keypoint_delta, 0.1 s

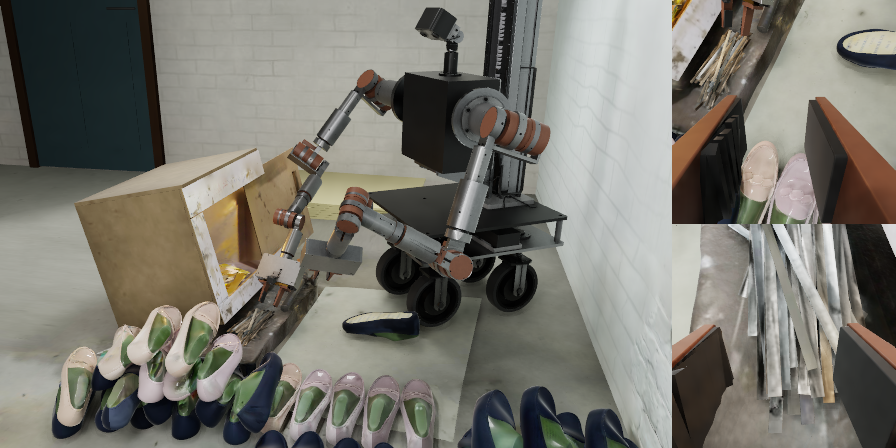R -216 892 1723, -33 73 -60, -91 -8 41, 44. L -37 673 1455, -23 73 64, 97 21 11, 27. Camera 1012, 0 34 94, 100 0 0

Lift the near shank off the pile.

R500501500505500498497500502 L500500500496499500504501500
